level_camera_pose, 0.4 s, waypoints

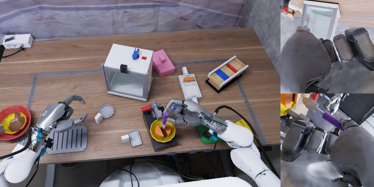R 94 682 339, -93 -8 -36, 36 -3 -93, 12, tips -28 -146 245, -28 -168 247, -8 -135 152, 11 -139 143, 32 -146 135. L -215 714 383, 78 49 38, -24 -33 91, 37, tips -23 144 241, -22 188 241, 0 141 147, 18 145 139, 35 150 128. Camera 885, 0 84 54, 100 0 0
R523671335407492464536497407012t500500500i500500500m500500500r500500500l500500500 L446679346578549538476467591037t500500500i500500500m500500500r500500500l500500500

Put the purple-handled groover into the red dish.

R501670329407512465535501406000 L450681345586534538470475592040i500499500
